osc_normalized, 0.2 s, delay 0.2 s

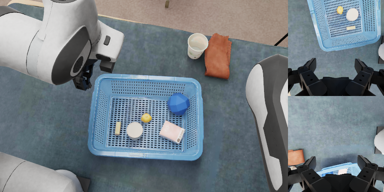R 321 -271 297, -3 0 -100, -100 1 3, 85. L 319 191 278, 1 3 -100, -100 3 -1, 79. Camera 28 -19 989, 33 8 -94, 23 -97 0

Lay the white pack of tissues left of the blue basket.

[-0.007, -0.001, 0.001, 0.004, -0.001, -0.005, -1.00, -0.072, -0.332, -0.194, 0.050, 0.003, -0.066, -0.62]
